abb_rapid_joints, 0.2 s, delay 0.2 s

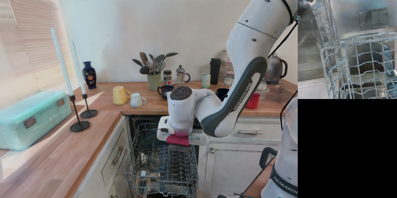R joints 22 -7 6 -160 -37 151 -19, 347 151 -35, 17 -22 -96, 80 59 0, 0. Camera -39 591 473, 75 -54 -39, -61 -79 -6
MoveAbsJ [21.9,-6.9,5.8,-160.0,-37.1,151.5,-19.5], vmax, fine, tool0;
g_MoveTo 0.0;

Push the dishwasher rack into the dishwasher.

MoveAbsJ [24.5,2.4,9.2,-156.3,-44.2,154.5,-10.7], vmax, fine, tool0;
